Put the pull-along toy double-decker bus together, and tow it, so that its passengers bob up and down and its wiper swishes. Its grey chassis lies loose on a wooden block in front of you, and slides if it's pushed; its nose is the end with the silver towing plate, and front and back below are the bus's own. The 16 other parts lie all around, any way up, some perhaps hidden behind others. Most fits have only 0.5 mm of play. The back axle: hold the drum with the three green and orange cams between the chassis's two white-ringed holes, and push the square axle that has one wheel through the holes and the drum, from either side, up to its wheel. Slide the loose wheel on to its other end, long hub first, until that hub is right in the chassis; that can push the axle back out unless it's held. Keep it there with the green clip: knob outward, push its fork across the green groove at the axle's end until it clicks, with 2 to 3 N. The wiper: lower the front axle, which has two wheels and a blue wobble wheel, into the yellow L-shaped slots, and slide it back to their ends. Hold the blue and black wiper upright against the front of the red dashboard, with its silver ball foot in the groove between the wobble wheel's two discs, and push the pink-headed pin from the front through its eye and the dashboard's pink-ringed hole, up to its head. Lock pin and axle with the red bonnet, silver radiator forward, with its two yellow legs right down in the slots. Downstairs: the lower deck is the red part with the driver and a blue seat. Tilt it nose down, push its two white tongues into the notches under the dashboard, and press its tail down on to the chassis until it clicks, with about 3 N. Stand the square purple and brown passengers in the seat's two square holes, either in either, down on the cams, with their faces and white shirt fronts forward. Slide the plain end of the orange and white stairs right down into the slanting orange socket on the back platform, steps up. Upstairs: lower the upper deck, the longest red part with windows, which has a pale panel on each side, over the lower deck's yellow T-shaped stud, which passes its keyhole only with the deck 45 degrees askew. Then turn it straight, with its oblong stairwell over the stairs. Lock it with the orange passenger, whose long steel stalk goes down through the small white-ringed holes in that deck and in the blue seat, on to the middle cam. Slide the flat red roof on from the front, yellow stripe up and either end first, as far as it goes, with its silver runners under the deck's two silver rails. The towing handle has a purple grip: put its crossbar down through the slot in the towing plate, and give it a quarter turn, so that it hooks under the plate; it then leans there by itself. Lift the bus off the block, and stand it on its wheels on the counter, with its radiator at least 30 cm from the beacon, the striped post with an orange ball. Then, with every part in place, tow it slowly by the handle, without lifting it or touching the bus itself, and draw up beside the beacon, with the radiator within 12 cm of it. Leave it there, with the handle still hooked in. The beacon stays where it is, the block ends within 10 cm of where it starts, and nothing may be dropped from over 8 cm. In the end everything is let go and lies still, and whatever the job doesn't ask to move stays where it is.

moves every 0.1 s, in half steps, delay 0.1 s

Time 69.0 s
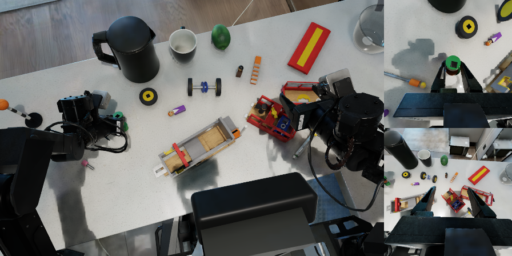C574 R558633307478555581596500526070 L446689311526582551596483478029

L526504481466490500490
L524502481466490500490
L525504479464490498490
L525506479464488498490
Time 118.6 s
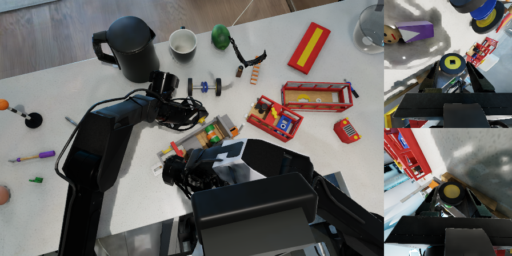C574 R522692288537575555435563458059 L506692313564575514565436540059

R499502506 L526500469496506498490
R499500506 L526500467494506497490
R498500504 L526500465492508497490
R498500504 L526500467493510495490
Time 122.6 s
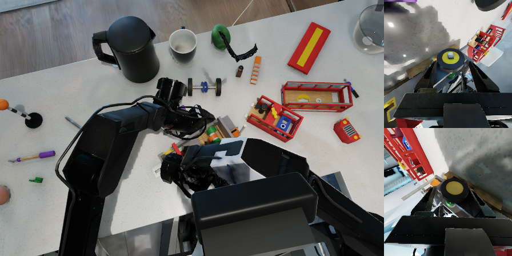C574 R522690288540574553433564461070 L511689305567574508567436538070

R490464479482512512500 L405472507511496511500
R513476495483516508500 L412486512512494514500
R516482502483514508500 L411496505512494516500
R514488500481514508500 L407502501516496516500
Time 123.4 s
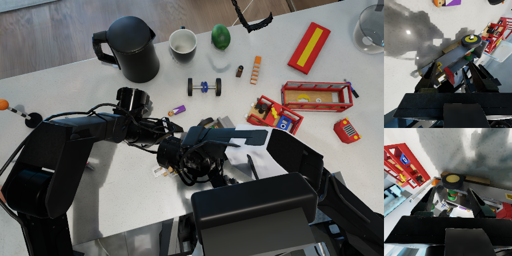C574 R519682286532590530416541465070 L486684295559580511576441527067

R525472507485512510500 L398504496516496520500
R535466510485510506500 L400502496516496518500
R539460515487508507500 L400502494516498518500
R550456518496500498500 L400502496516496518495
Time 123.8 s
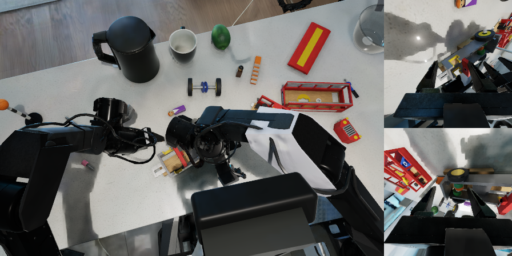C574 R522677291525595520409530470070 L472684289552584514582446519065

R562452518506494487500 L402502494514496520495
R565452516508490483500 L402502492514496520500
R548468504501492488500 L425502503512494516500
R553474498501494488500 L421502501512494516500
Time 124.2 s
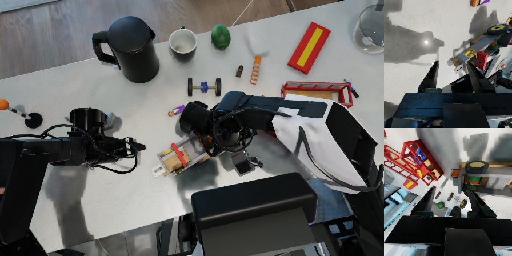C574 R531668296528593526411535470070 L459685285546587518586451513060

R565476498506492487500 L412502495516498518500
R575472499506490487500 L398502490514496518500
R573488481503490490500 L399500488514496520495
R567508462503490494500 L397500488516496520495
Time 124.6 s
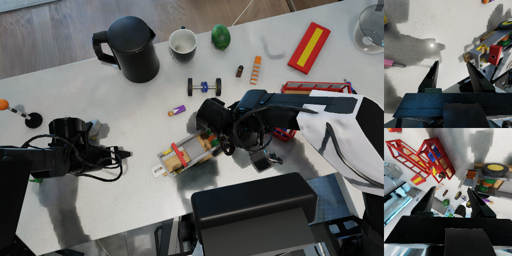C574 R541664299531589533415542468070 L448685280541588522590456506059

R566522450501488494500 L397500488516498520500
R557502463502486486500 L397502486513496522500
R547480475506482481500 L397500484513496522500
R536470484508480481500 L397500482514498520500
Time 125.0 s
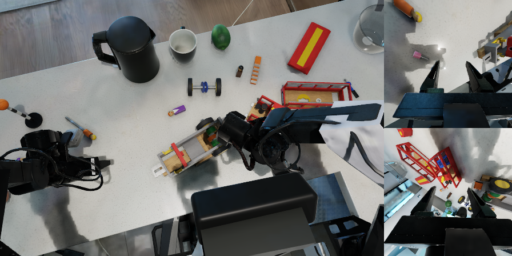C574 R551664295533585541420548465070 L434685275535590527593464498056

R536468482507482479500 L395500481514496520495
R536468486507482479500 L394502479512496522495
R536468486507480477500 L394502477512496522500
R524482485502488486500 L394502477512496522500
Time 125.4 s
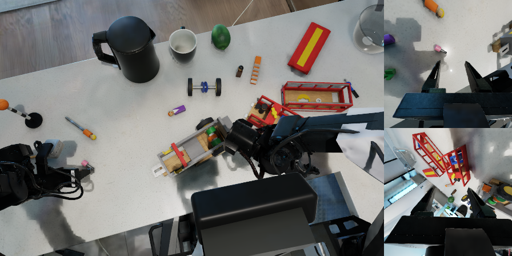C574 R557658295538577552430560462070 L420686270529590533596472492052

R512496483497494494500 L394502475512496522500
R508502485495496495500 L396502473512496522500
R508502487495496495500 L394500473511496524495
R508502487495496495500 L392500473511498524495
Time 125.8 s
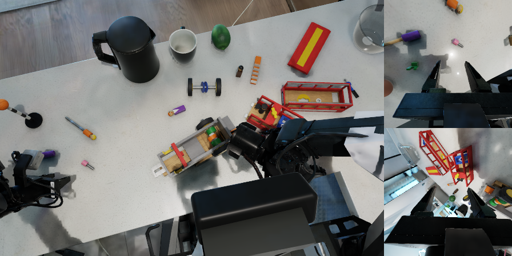C574 R558656295538574555433563461070 L407686266523589540597481486050

R508502487495496495500 L396498473510498521500
R505502489 L416500482506494519500
R503502494 L425498483504494517500
L431498484506496517500
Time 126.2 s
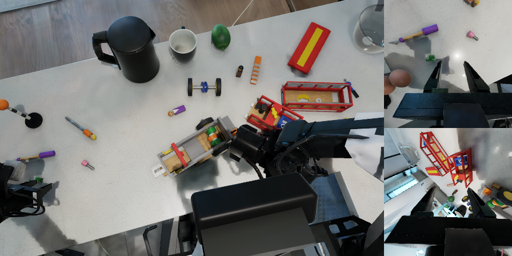C574 R559656293539575554434563459070 L395686262518588544598489483047

L432498482504494517500
L437500484502496514500
L443498487502496514500
L447498488503496512500
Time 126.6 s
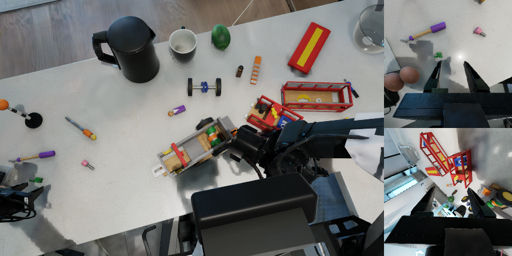C574 R559656293539575554435563459070 L390686260515587547598493481047

L451498486503496512500
L449498486500494514500
L451498486500496514500
L451496488501496512500
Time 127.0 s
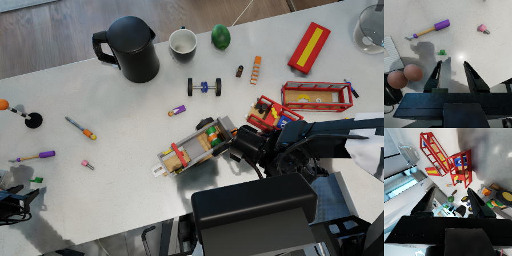C574 R559656293539575554435563459070 L387686259514586548598494481047

L457498491501494512500
L463498491499494512500
L467498492499496510500
L467498492499496510500
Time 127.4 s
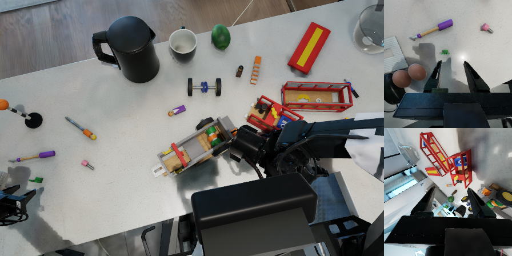C574 R559656293539575554435563459070 L385686258514586549598496480047

L467498492499494510500
L465496492499494510500
L476498495499496508500
L486498498
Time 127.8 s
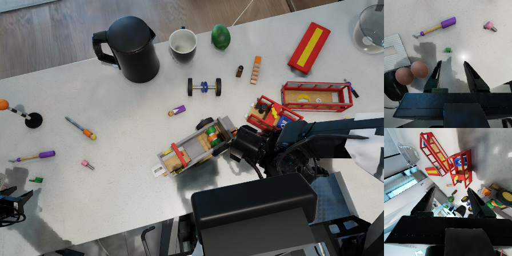C574 R559656293539575554435563459070 L382686258511587549598498482047

L494500499
L496500498
hold
hold
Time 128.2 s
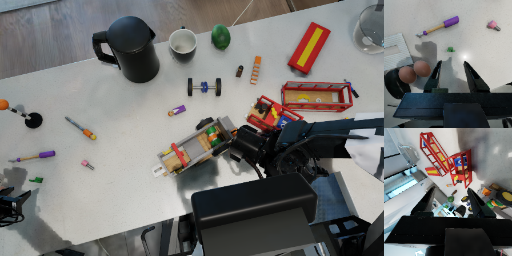C574 R559656293539575554435563459070 L381686257509587549598500482047

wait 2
L501518512500502500500
L501534522500504500500
L508538521500506498500
L508532519
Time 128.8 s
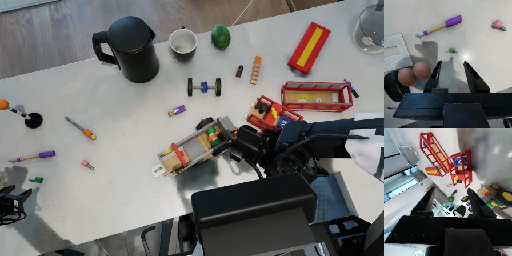C574 R559656293539575554435563459070 L380690259509587549598500482047

L504526517
L504522515500504500500
L505518513
L503516512
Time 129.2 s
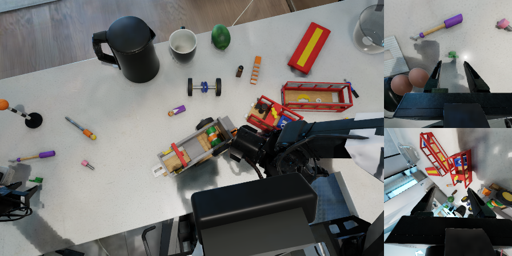C574 R559656293539575554435563459070 L381694261509587549598500481047

L503510510
L503512508
L505512511
L505514511
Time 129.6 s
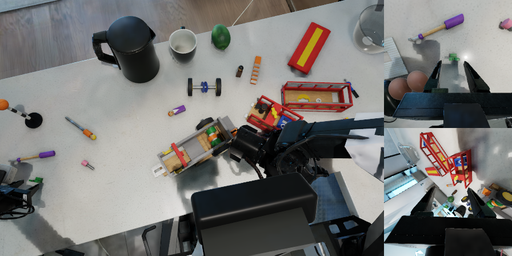C574 R559656293539575554435563459070 L381696263509587549598500481047

L505508507498504500460
L503504504500502500460
L503500504500502500467
L504502502500502500478
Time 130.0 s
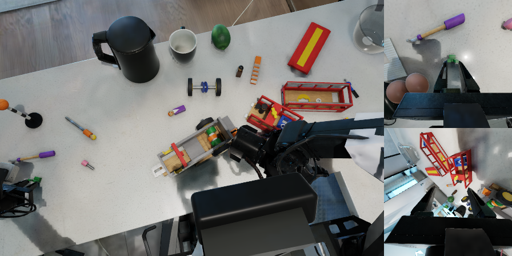C574 R559656293539575554435563459070 L381698264509587548598500480023

L503502504500502500478
L506502503500502500478
L504502502
hold
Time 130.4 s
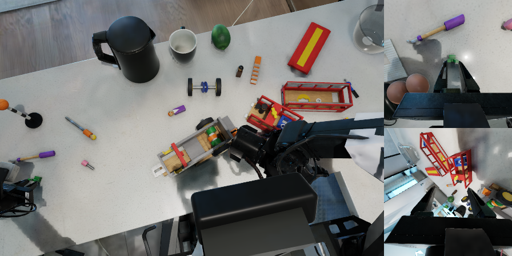C574 R559656293539575554435563459070 L381698264509587548598501480023

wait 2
L500500498500500500514
L498498496500500498514
L498498496500500498512
L496496498
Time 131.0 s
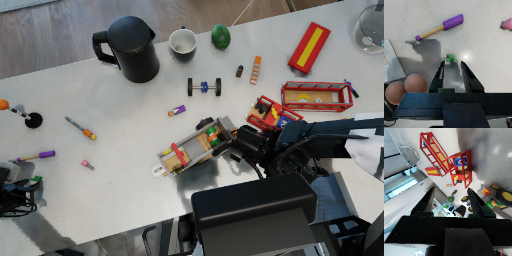C574 R559656293539575554435563459070 L382698264510587548598500479035

L495484487505506505508
L493474475509512509508
L494490485505506507505
L496506503
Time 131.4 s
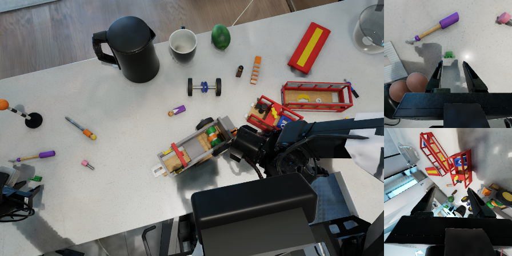C574 R559656293539575554435563459070 L381696261511586550596503474043

L501514510
L501514510
L499512510
L499508508
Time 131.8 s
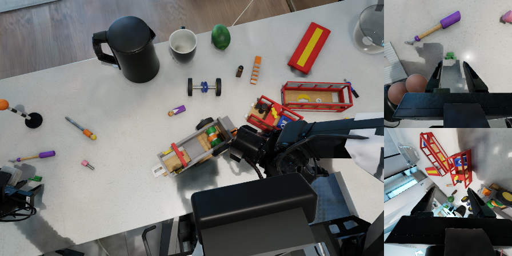C574 R559656293539575554435563459070 L382698263510586550596503474043

L499506508
L497508510
L497508510
L497504506502500500460
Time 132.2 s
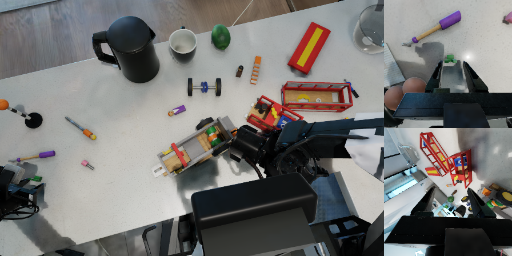C574 R559656293539575554435563459070 L382701264511586550596503474043

L498500504502500500460
L496498502502498500470
L498498502502498500478
L498498500502500500478
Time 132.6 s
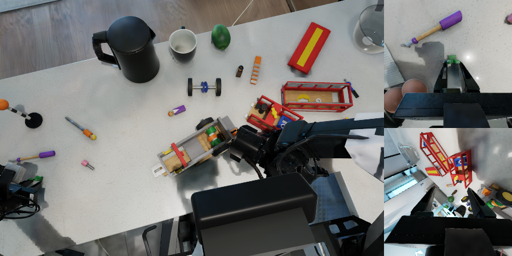C574 R559656293539575554435563459070 L382701264510586550596504474023

L498496500500500500478
hold
hold
hold
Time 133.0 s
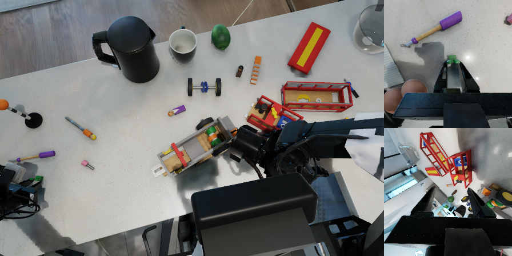C574 R559656293539575554435563459070 L382701264511586550597503474023

hold
L512462503500504500490
L524426505500506498490
L543434511500512496490
L561466511497516494490
L578490507493518489490
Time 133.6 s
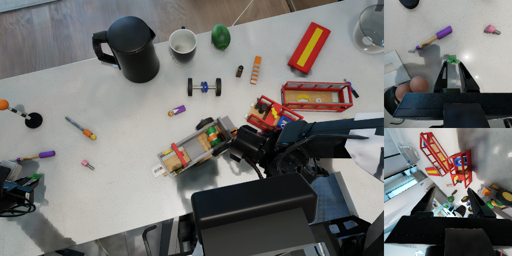C574 R559656293539575554435563459070 L387691265515586549595501469023

L556496503495512493490
L554492500497512494490
L567490498495516491490
L581488498495520489490
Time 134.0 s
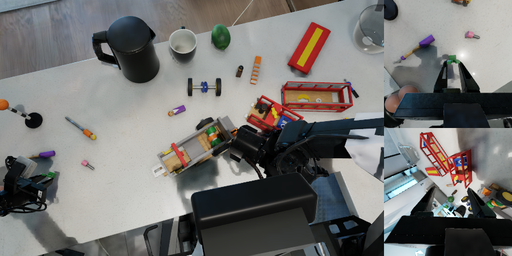C574 R559656293539575554435563459070 L399690266524586545592495461023

L552492500497512494490
L551490494497512494490
L564488490495516493490
L580484487495522491490
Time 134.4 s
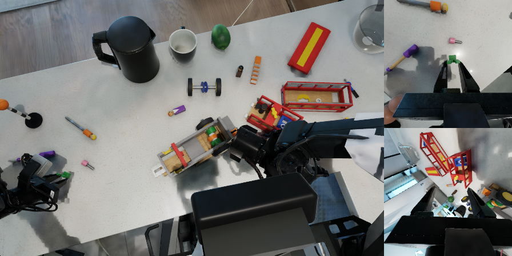C574 R559656293539575554435563459070 L410688265532586540587489452023

L551490492497514494490
L550490486497514494490
L561486479495518493490
L576482475493520491490
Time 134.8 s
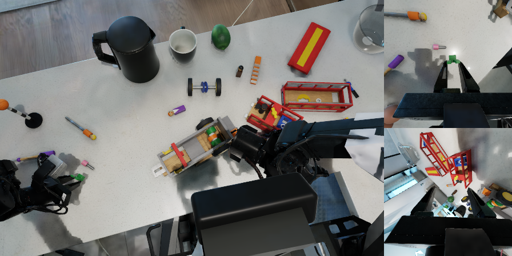C574 R559656293539575554435563459070 L421685263540585533581484443023

L548488486497514494490
L554474500493512489490
L573456513490512483490
L575448531496514481490
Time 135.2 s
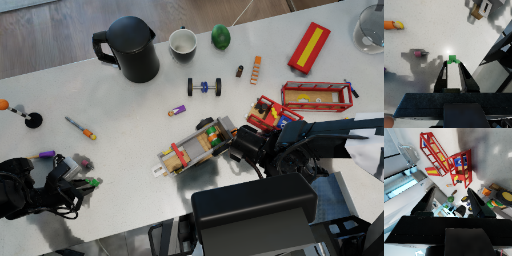C574 R559656293539575554435563459070 L433681261549584524574474438023

L564454536500514484490
L558460535498512486490
L566466524500516486490
L571472515504520484490
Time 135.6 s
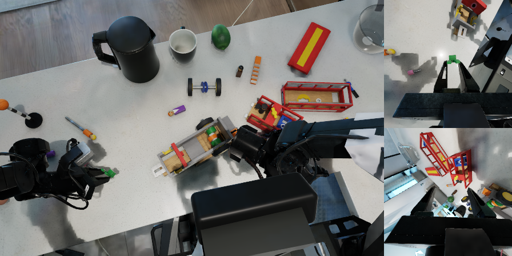C574 R559656293539575554435563459070 L448672267561577517563465431023

L576474505504520484490
L548484502501512490490
L549482498501514490490
L559476495501518488490
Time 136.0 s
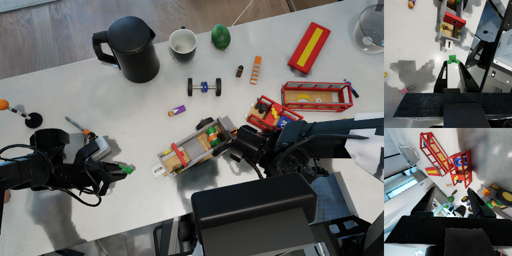C574 R559656293539575554435563459070 L458668267569572512554461425023

L573472493502522484490
L547482496501514490490
L545480491501514490490
L558474487499516488490
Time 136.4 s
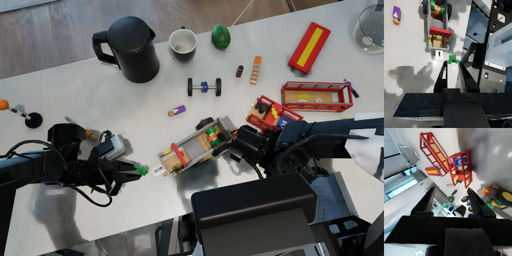C574 R559656293539575554435563459070 L468664266575566504542458419023

L571468482500522486490
L546478489501514490490
L546482487501514492490
L557478479501518490490
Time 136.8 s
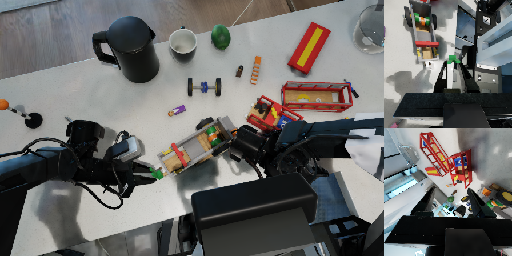C574 R559656293539575554435563459070 L478660263580560496529455416023

L570474474501524488490
L563504495506520501490
L556536517511516511490
L551550524512514516490
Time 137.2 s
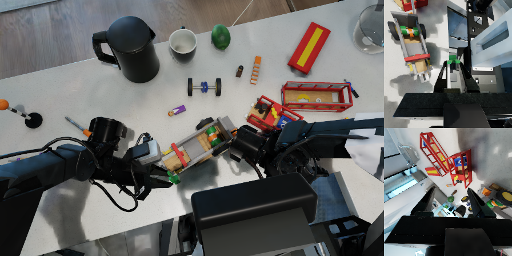C574 R559656293539575554435563459070 L491660262579560487517459411023

L551554524512512518490
L551552526514508518490
L551554524514508516490
L535532514507506509490
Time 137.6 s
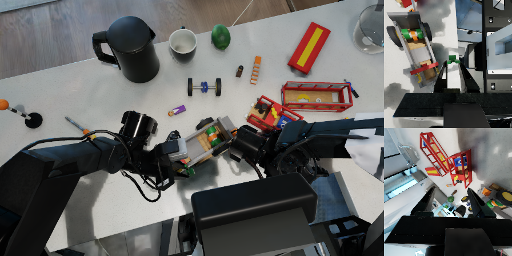C574 R559656293539575554435563459070 L498669267570570489517469407023

L537532512507504509490
L544540519514504514490
L558550519516506514490
L539534509509504509490
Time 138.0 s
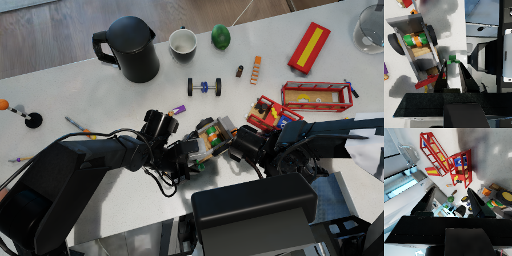C574 R559656293539575554435563459070 L506677271563577493516478404023

L541530509509502507490
L549536514515502510490
L559542511517504512490
L542532501509502509490
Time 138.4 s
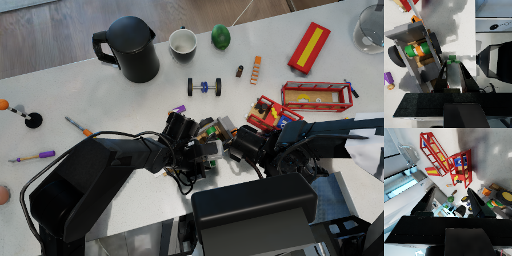C574 R559656293539575554435563459070 L514684274557582500516488402023

L538522503509502505490
L536518506512500503490
L536518502510500503490
L529518497505500505490
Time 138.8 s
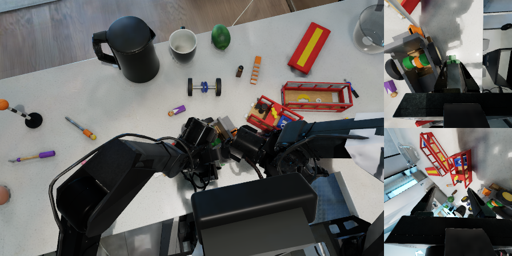C574 R559656293539575554435563459070 L521689275553584506516496401023

L524514499506500503490
L520510500506500503490
L516508500
L518508500504500500490
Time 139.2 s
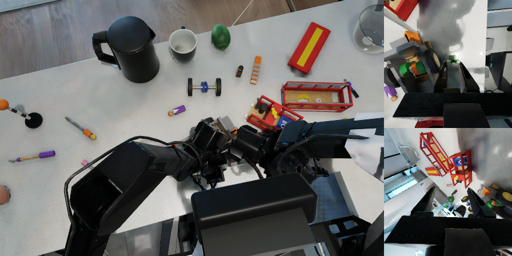C574 R559656293539575554435563459070 L524691275551586509516500401023

L516508502506500501490
L516510500
L510506499
L506502499
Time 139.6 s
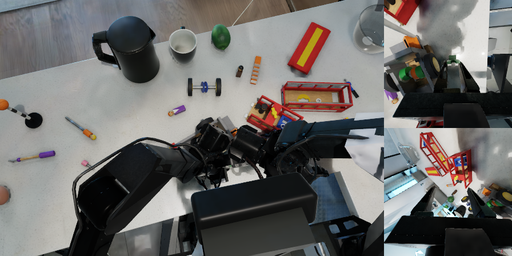C574 R559656293539575554435563459070 L527693275550586511516503401023

L504500500
L504500500
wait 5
L498512498500500502490
L496522498
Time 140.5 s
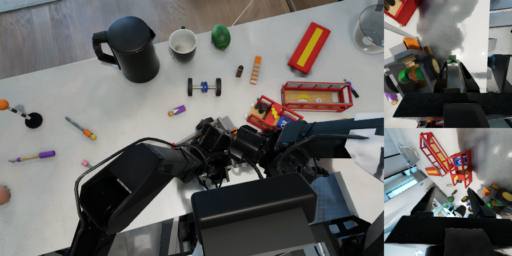C574 R559656293539575554435563459070 L527693275550586511516503401023

L496528498
L494526497
L492522497
L490520499
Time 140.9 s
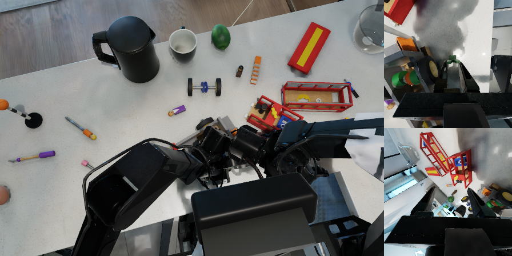C574 R559656293539575554435563459070 L528697275550586512516504401023

L490514499
L492514499
L494516499
L494516499
